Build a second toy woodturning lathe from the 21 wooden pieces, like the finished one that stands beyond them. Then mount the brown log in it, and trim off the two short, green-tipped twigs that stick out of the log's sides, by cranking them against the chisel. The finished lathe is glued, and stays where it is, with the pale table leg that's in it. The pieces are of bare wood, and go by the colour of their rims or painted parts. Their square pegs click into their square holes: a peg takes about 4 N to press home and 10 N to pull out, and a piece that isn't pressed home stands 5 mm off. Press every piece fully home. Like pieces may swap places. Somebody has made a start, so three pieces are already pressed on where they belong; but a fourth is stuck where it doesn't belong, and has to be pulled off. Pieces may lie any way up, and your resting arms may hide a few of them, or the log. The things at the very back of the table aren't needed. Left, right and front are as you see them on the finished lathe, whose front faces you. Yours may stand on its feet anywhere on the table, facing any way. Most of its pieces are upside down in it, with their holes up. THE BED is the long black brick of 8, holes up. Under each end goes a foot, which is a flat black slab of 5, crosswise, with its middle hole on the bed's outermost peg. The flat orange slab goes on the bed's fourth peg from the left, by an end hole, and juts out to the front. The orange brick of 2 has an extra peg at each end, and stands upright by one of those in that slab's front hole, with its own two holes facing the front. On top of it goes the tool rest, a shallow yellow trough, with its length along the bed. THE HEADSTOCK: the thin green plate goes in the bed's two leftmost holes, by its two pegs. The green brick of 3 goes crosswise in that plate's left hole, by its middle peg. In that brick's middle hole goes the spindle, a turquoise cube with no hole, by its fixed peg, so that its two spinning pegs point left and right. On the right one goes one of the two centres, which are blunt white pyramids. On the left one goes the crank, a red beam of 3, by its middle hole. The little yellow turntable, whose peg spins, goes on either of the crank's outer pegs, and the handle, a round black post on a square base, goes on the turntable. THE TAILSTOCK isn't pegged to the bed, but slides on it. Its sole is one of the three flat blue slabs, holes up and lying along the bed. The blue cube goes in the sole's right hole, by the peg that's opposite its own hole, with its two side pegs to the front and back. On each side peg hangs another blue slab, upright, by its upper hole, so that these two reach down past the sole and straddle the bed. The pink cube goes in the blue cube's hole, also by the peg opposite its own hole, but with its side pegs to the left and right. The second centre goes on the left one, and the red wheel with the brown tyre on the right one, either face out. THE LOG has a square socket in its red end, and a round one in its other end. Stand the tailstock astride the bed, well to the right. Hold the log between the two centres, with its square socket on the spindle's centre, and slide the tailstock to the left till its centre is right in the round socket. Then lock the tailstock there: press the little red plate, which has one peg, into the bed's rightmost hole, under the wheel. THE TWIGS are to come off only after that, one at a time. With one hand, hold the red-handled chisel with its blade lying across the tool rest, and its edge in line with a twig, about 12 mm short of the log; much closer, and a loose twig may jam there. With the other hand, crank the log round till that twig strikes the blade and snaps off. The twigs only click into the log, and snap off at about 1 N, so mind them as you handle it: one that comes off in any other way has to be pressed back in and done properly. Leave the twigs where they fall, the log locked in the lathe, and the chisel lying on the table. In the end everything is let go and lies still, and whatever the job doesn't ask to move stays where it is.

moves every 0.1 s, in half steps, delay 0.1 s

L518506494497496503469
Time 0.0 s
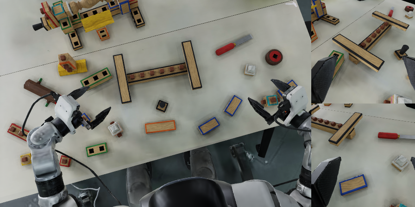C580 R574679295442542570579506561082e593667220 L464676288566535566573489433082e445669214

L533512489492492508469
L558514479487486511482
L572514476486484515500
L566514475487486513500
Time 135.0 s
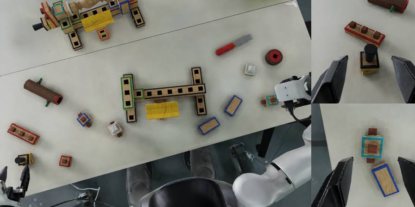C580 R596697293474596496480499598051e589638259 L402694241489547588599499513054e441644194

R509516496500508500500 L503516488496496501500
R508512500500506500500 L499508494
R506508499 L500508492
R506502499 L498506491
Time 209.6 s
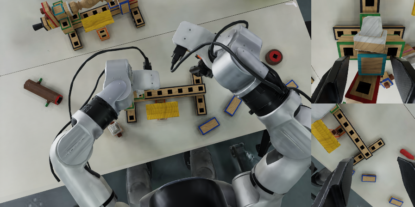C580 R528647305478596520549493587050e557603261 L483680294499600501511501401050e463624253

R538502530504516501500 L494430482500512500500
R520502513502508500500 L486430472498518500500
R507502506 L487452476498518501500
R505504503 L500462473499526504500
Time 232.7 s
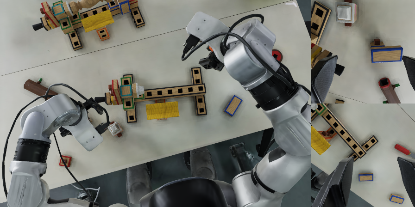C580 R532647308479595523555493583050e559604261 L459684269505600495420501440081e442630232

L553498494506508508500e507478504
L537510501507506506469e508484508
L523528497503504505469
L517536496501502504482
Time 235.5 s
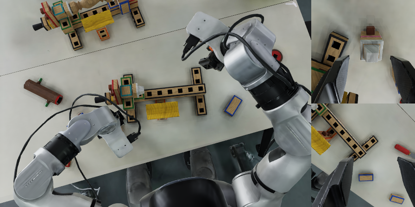C580 R532647308479595523555493583050e559604261 L472696268500600499416500445051e444631236

L498516500
L498514500
L496516499
L497518497
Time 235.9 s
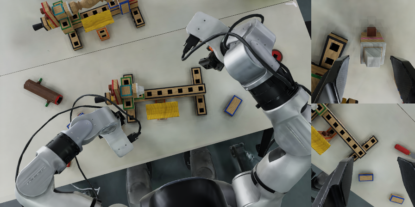C580 R532647308479595523555493583050e559604261 L472699268500600499416500445051e444633237

L497516497
L499516498
L498514500
L498510500
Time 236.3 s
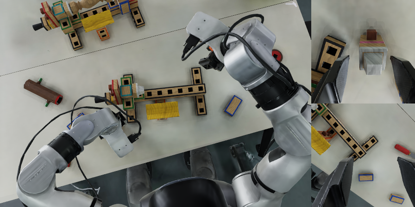C580 R532647308479595523555493583050e559604261 L472702268500600499416500445051e444634238

L496506499500500502460
L499504498500500502460
L499502498500500502464
L499502498500500502470
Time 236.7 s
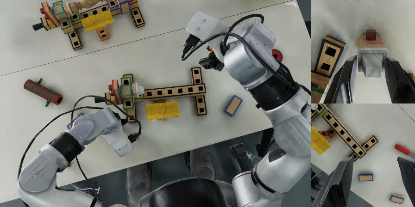C580 R532647308479595523555493583050e559604261 L471702268500600499416500445031e444634238

L499502498500500500470
L499502498500500500470
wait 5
L499502498
hold
hold
R497502497501494502500 L499492498
R493504496501488506500 L500482498
R483508492501476513500 L507456489504508499490
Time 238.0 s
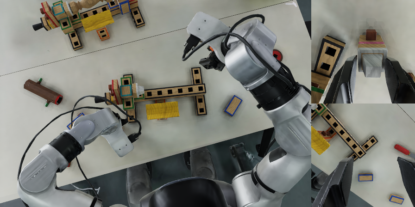C580 R532648308477595523554493584050e560605261 L471701269499600500416500445031e444633237

R478510491502468517500 L515434479507514498490
R481508491502474511500 L515450479505512497490
R479506493504472511500 L522462477509520496490
R477508492505468514500 L526462475515530495490
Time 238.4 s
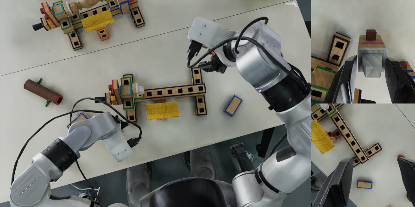C580 R530649307466592520541496591050e565606261 L473693266501600505413503451031e443629233

R476510490504462517500 L529456480521538497490
R474508490504460517500 L530460485523542497490
R474506490506460518500 L528464488521542497490
R472504489506460518500 L527466492521542499490
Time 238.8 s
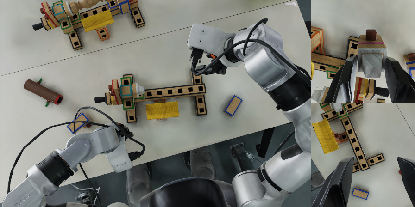C580 R527651306453587512522498598050e570609262 L478685264506598518404511473031e442627228

R472504487506460520500 L526470496520544501490
R470504487506458520500 L525472498520544503490
R473502485507460520500 L522472501518542502490
R472500487507460520500 L524472504518542504490
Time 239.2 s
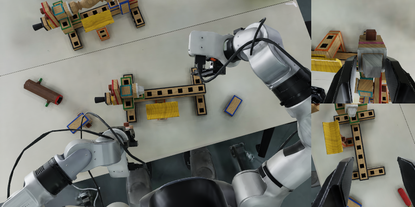C580 R523654304442581502499497600050e572613264 L483679264512595528401512501031e442625226

R472500487507460522500 L523474508517542506490
R470500487507460522500 L522476509517542508490
R468498486509460523500 L520476513515540508490
R466498486509460523500 L519476517514540510490
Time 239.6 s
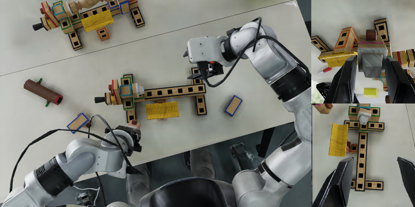C580 R519656302434574490478494597050e573618267 L487675265517592534404507527031e443624228

R467500484507460522500 L519476523514540512490
R467498484507460522500 L519476525513540513490
R465500483507462524500 L517474531512538517490
R463500483508462525500 L516472537514538520490
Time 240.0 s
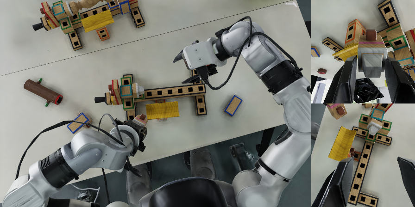C580 R515659300431568475457489590050e570623271 L491670270519591537414497551031e447621234

R460500480506462526500 L515470547513536522490
R461498480506466526500 L510472552511530521490
R471494485505476522500 L507478541509520514490
R472494487503486515500 L497482536507512512490
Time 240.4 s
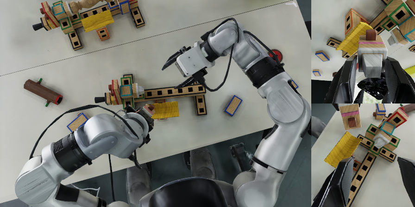C580 R509662297430561463441482579050e566628274 L495667277517591538428485568031e452619241

R472496487501490513500 L496484534506508510490
R473500485500494510500 L496486532504506509490
R476498488500496510500 L495488530504504507490
R478498489500494508500 L494490523503504505490
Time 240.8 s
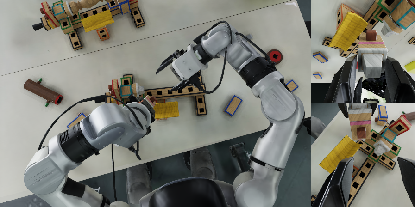C580 R506664295430559460439479576050e564630276 L495665282515591539433480571031e456618245

R482500489501494506500 L495490521503504505490
R481498491501496506500 L495490519503502505490
R483498492501496506500 L497492520503502505490
R484500490501496506500 L496494518e511486498
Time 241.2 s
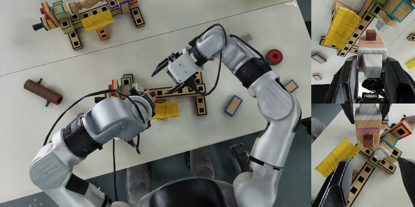C580 R504665294430558459438479575050e563631276 L495664284514591539435478573031e457619246

R489496493501498506500 L495494513e507484496
R491492494 L494496509
R495490495 L493502504
R495490497 L495498505
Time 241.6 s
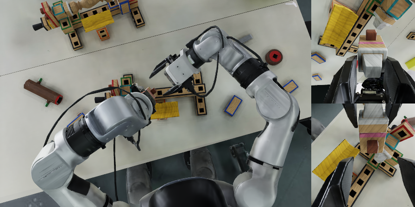C580 R503666293430558458437478574050e562631276 L495663286514591539436478574031e459617247

R497490497 L495496503
R495490497 L495496503
R495492497 L497498503
R496494499
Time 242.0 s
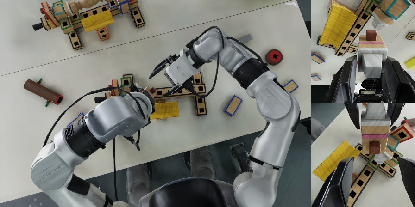C580 R503666293430557458437477574050e563631276 L495663286513591540436477573031e459617246

R498494500
R498496500
hold
hold
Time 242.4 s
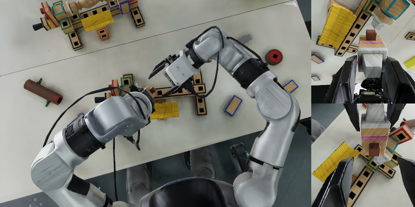C580 R502665293429557458437477574050e562631276 L495663286513591540436477573031e459617246

R489506493500498500500
R479514487499498498500
R482514488
R486518488
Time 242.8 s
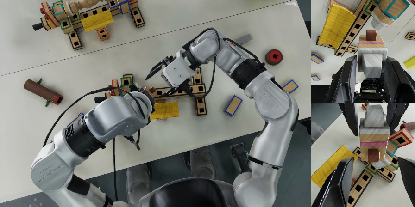C580 R500666291429556457437477574050e562632276 L495663286513591540436477573031e459617246

R488520491
R492518492
R494516492
R494518492
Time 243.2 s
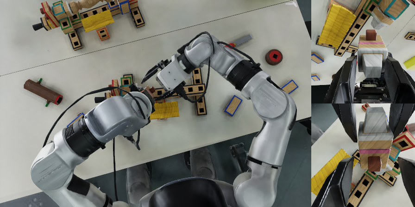C580 R497667290429556457437477574050e561632277 L495663286513591540436477573031e459617246

R492518492
R492518492
R493518494
R495518495
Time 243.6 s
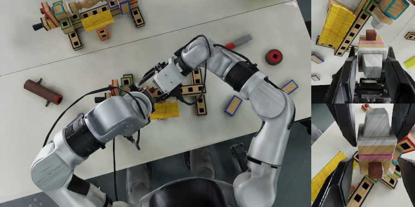C580 R495669288429556457437477574050e560632277 L495663286513591540436477573031e459617246

R497516495
R501514496501498496460
R501514496501498496460
R502512499501498496465
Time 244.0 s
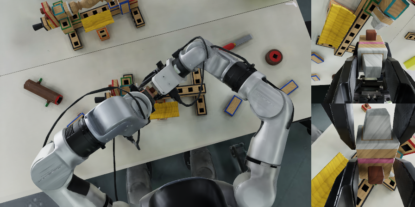C580 R495669288429556457437477574031e560632277 L495663286513591540435477573031e459617246

R502512499501498496470
R502510499501498496470
R502510499501500496470
R502510499
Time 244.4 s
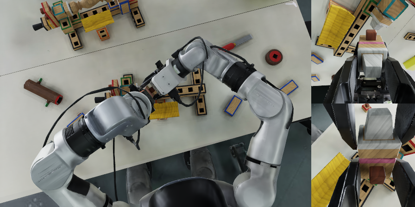C580 R495669288429556457437477574031e559632277 L494663286512591540436477573031e459617246

R502508499
R504508501
R504506501
R504506501
R502506500
R502506500
R502506500
R505510503 L500496500502502500490
R509514504499502494490 L500496500
R511516507498504491490 L500494500
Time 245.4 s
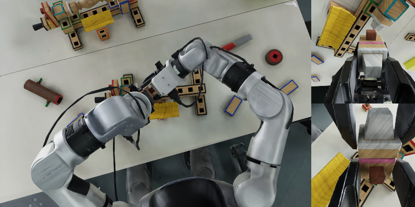C580 R495670288429556457436475573031e559632277 L495663286513591540436477573031e459617246

R513520507498504491490 L498494500
R514522510498506491490 L498494500e503484488
R514522510498506491490 L498494500e503480486
R516526510496506489490 L496496499
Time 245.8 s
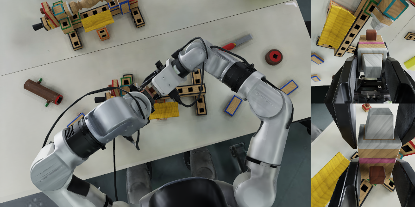C580 R494669288429556457436475573031e559632277 L494663286512591540436476573031e459616246

R518528511497508487490 L496496499
R516526510496508489490 L496494499
R516526510496508489490 L496494499
R516526510496506489490 L498494500
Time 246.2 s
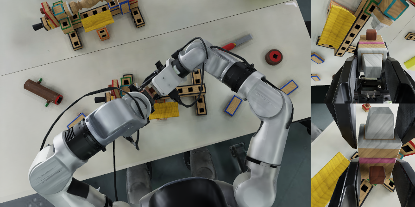C580 R496672289430559459437478574031e560632277 L495662286514591540436477574031e459615245

R511514507497504495490
R497488505 L494514499
R496488501 L494514499
R496490501 L496510499
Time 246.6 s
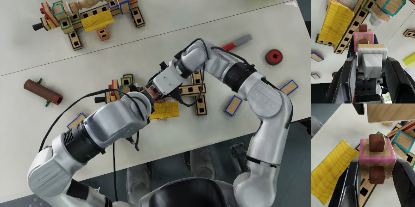C580 R498675289432561459437481575031e560633277 L495661286513590541436476573031e459614244

R496492501 L498506500
R498496500
hold
hold
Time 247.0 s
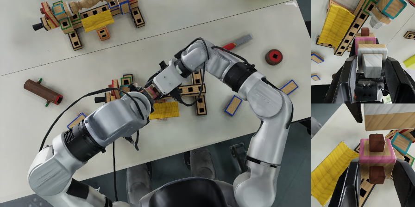C580 R497674289431560459437480575031e560634277 L494662286513590541436476573031e459614244

hold
R503504503498500501490 L499490496
R506508508497502503490 L498480493
R516494504486504515490 L495466488504498491490
R519480496479504526490 L494456484507496481490
R521466489474506533490 L494454480508500473490
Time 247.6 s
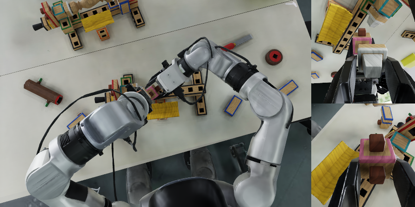C580 R500673290426552456441481578031e563636277 L492657285516589543433477571031e457614241

R520462484473506535490 L499456479509504471490e465500450
R520464476471504536490 L499460479511510472490e461508449
R519464474471504536490 L498462481513514470490
R519464474473504537490 L503468478511520472490
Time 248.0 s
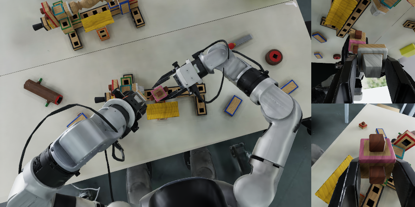C580 R503667287415527454449483584031e569640275 L491650281533582546432487572031e450615233

R517464473473504537490 L505468479513524472490
R515468471471504536490 L510472476512528474490
R516468469470504538490 L510476476512530476490
R514468468470504538490 L517480473511534480490
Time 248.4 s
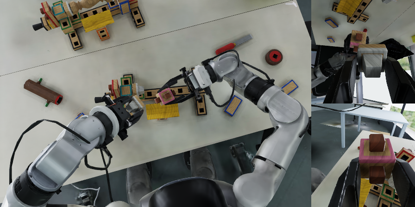C580 R507661284410500456457487589031e575644272 L491646277553572545440495580031e444620226

R512468468472504539490 L519484474511534482490
R508472467473506537490 L521490472509536481490
R506476466471506536490 L525494471508536483490
R504486476482504524490e514534485 L519494482507524489490
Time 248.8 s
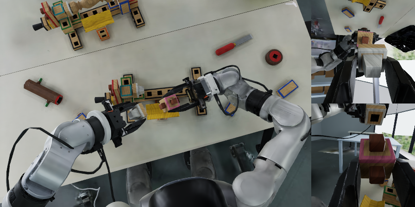C580 R508657279411473463463494593031e578649270 L494645273569563535457498590031e442623221

R496490483488500514490e509528488 L520500493505514495490
R490492483496498507490 L518506500503506497490
R487494478497496505490 L518510500
R489498479497496503490 L518510500
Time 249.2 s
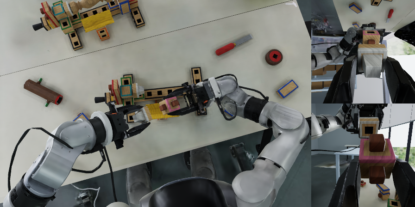C580 R507654278413464467466497594031e579653268 L497646272572561533461496592031e441624221

R489500479497496503490 L518510500
R489500479495496503490 L518510500499504498490
R491500479495496505490 L516510500
R494502482 L513508499
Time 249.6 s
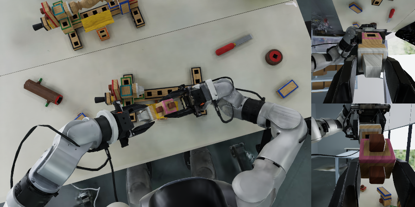C580 R505653276414461468466497594031e578653268 L499647273573561532463496593031e442624223

R497506485 L509504498
R499506487 L507500496
R499506487 L505500495
R499506487 L505500495
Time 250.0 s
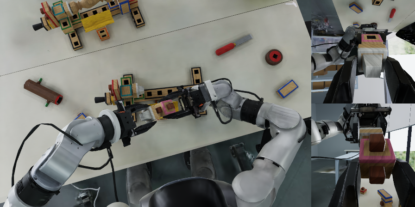C580 R505653276414460468466498594031e578654269 L500648273573561532463496593031e442625223

R499508487 L505500497
R500506490
R499504494
R501502496
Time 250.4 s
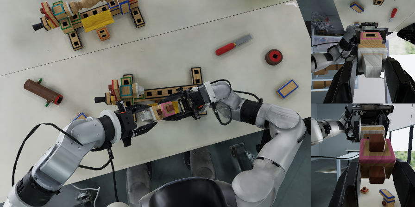C580 R505653274415460467465498594031e578654268 L500648273573561531463497593031e442625223

hold
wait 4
L502502500500502502490
L504504501
L503504503
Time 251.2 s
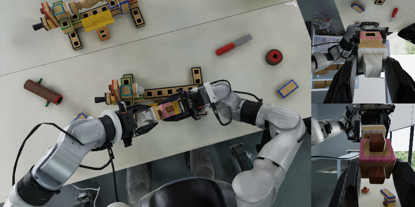C580 R505653274415460467464498593031e578654268 L501648273574561529465497594031e442625224

L501504502
L501504504
L501504502
L501504502
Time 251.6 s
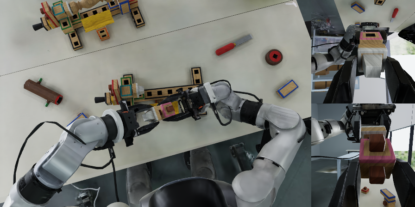C580 R505653274415460467465498593031e578654268 L502649273573561530464497593031e442625225

L503504503
L504506501
L502504500
hold
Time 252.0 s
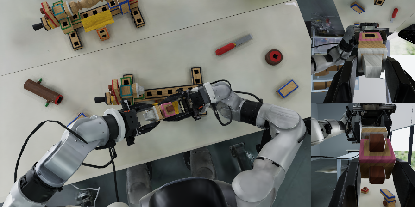C580 R505653274415460467465498594031e578654268 L502649273573561530464497593031e442625225

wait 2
L504506501
L508508502498500501490
L510510502
L508510502
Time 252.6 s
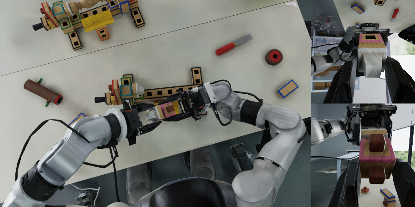C580 R505654274414460467465498594031e578654268 L503650274573562530464497593031e442625226

L510510502
L512512501
L508510500
L504506499
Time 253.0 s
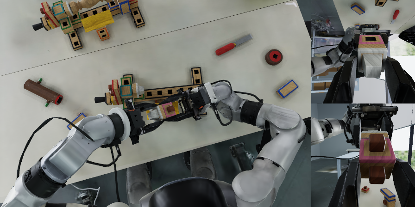C580 R505654274414461467465498594031e578654268 L504651274573562530464497593031e442625227

R496496499 L504504499
R496496499 L504504499
R496496499 L504504499
R496496499 L504504499
R497496497 L504504499
R497496497 L504504499
R497496497 L505504497497504497490
R497494497 L504504499497506495490
R496494499 L504504499499506498490
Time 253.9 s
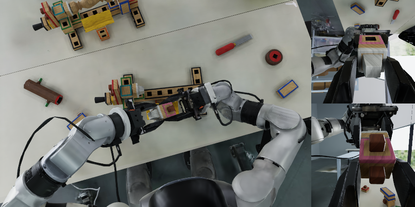C580 R505654274414461467465499594031e578654268 L504652274574561529464499593031e442625228

R496492499
R497492497 L500498498
R497492497 L499494498
R497492497 L497492497500502498490
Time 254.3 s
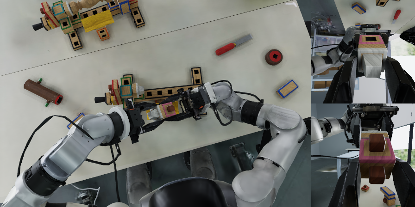C580 R505654275414461468465499594031e578654268 L504652274574561528465499594031e442625227

R499492498 L494490499
R500494498 L497492497
L498496500
hold
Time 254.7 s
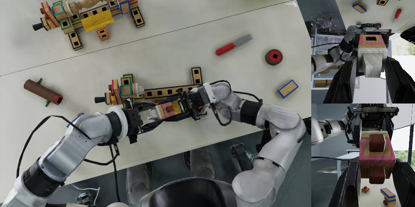C580 R505654274414460467465499594031e578654268 L504651274575560528465500594031e442625227

hold
L498496500502500500490
L496496499501498502490
L496496499
L494498499499498504490
R500504502 L494500499
